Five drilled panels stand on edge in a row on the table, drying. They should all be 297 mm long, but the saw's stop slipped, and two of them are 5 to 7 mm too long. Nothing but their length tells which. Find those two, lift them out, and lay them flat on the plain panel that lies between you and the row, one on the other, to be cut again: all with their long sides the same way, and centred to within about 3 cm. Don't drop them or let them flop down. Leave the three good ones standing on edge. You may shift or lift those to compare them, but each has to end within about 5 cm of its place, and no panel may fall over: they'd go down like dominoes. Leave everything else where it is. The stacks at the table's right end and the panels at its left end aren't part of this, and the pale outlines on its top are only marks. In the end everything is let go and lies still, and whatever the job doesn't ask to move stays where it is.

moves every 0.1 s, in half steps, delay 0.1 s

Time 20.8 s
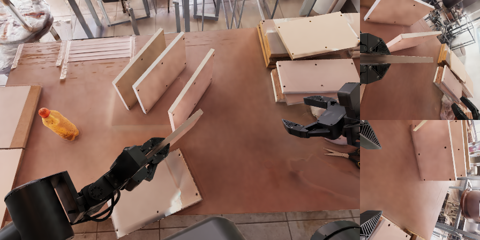C564 R575671338446560559574501567103e608644218 L479659304550555567563529428015e384626209

L453530401526528523490
L458528407524526522490
L460528413521526521490
L473520433516520515490
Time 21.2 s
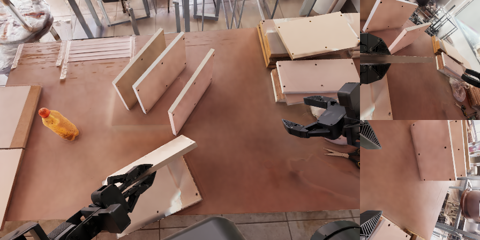C564 R575671338446560559574501567103e608644218 L470663287556549567541554426015e376608186

L478516453511512510490
L491504477506506504490
L501496493
L506492499
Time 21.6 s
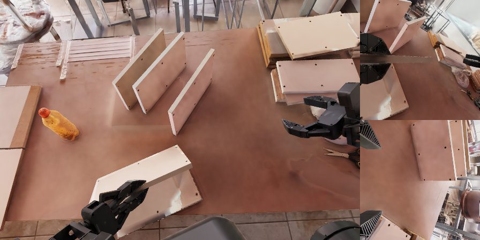C564 R575671338446560559574501567103e608644218 L465667279557549566531561427015e376599178

L509490500
L509490500
L509490500
L509492500
L505494502
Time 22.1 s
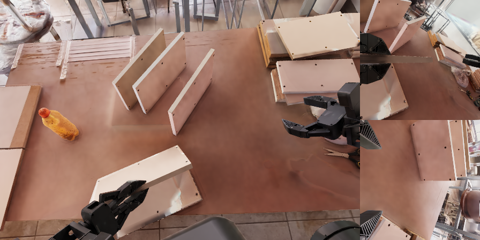C564 R575671338446560559574501567103e608644218 L466666279558549566532561427015e376599178

L504494503
hold
hold
hold
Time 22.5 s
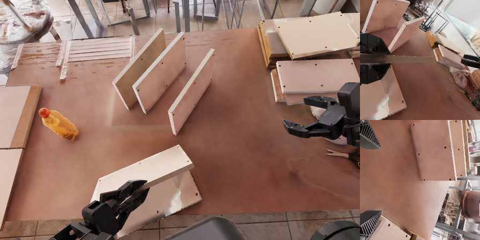C564 R575671338446560559574501567103e608644218 L466666279558548566532561427015e376600178

hold
L504522489511500504490
L509544478520500508490
L518570458520500510490
L521576452523500511490
L520576453525500510490
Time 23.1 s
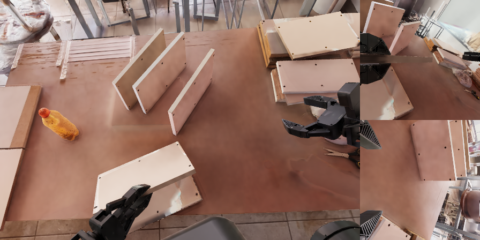C564 R575671338446560559574501567103e608644218 L468673276555540574526575440015e377605178

L520576453525500510490
L518572458526500512490
L519570460526500512490
L515564466526500512490
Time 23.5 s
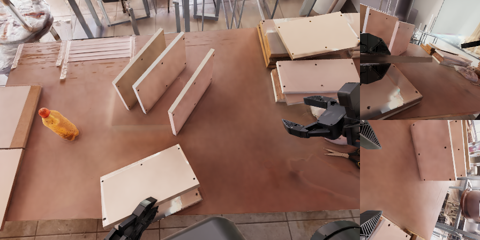C564 R575671338446560559574501567103e608644218 L471685269552527581519589458015e380616177

L514562469527500514490
L510548480510500506514
L507536488492500497513
L500526496478500491521
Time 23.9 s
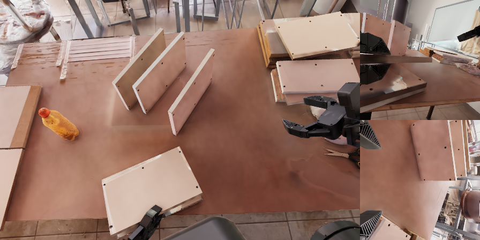C564 R575671338446560559574501567103e608644218 L473695265551520584514594470020e384626177

L496526500471500490515
L493518503471500490517
L493518503468500489512
L497516495481500493507
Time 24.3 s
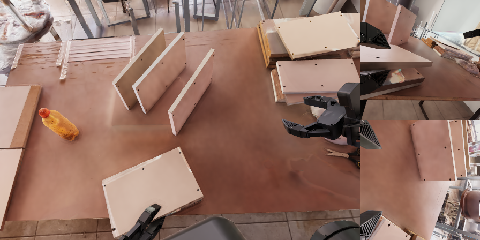C564 R575671338446560559574501567103e608644218 L473699265553531579522585451041e383624178

L503510483e505502487
L508516470e507506483
L512524461
L510524466
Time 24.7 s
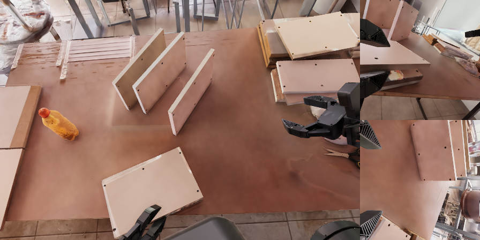C564 R575671338446560559574501567103e608644218 L474699264553533578524583449046e383624177

L507524472
L507520472
L508518470
L506518475
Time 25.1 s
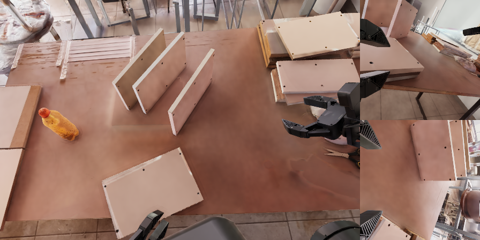C564 R575671338446560559574501567103e608644218 L476701260554532578524583449046e384625176

L501518484
L497516488
L497516488
L497516488
L497516488
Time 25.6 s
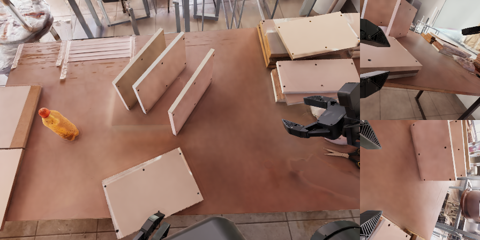C564 R575671338446560559574501567103e608644218 L477701259554532578524583449046e384625176

L497512490
L497508495
L498506496
hold
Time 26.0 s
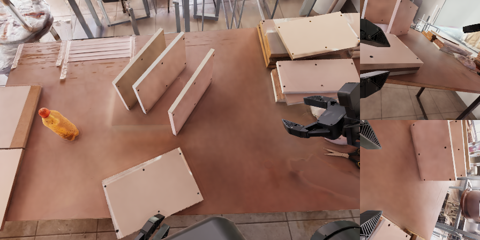C564 R575671338446560559574501567103e608644218 L476703258553534577524582448046e384625176

hold
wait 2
L493492499492502497500
L488482497485502492500
L475462503478504486500
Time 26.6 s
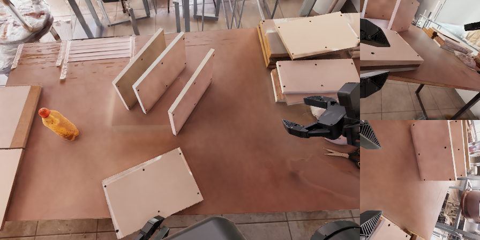C564 R575671338446560559574501567103e608644218 L476703256555537575525578443046e383622175

L468454502469504482500
L459448506469504482500
L460448504469506482500
L444438507481504487528
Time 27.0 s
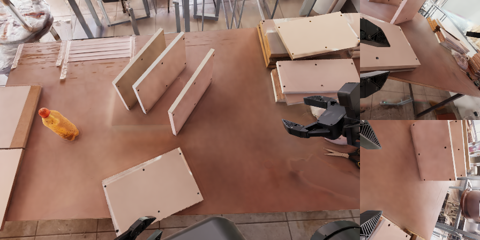C564 R575671338446560559574501567103e608644218 L470696254563546563533558425046e378609176

L429428509490502494528
L438446505496500500537
L452460507501500502524
L479476503503500501515
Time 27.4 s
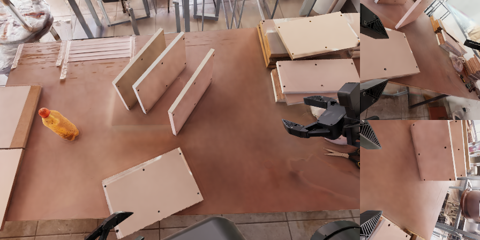C564 R575671338446560559574501567103e608644218 L459684255566547558535549420080e377594174

L489492505503500501506
L499496503
L501496502
L502496504
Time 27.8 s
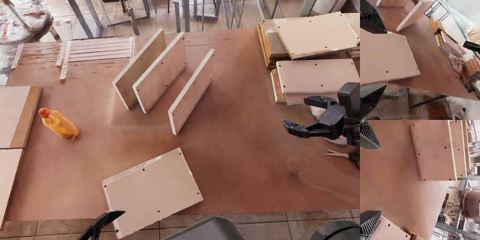C564 R575671338446560559574501567103e608644218 L457683255566547558535550420090e377591174

L502496504
L501496502
hold
hold
hold
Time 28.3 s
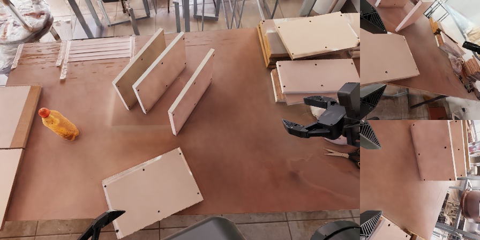C564 R575671338446560559574501567103e608644218 L457682255566547559535550421090e377591174

hold
hold
hold
hold
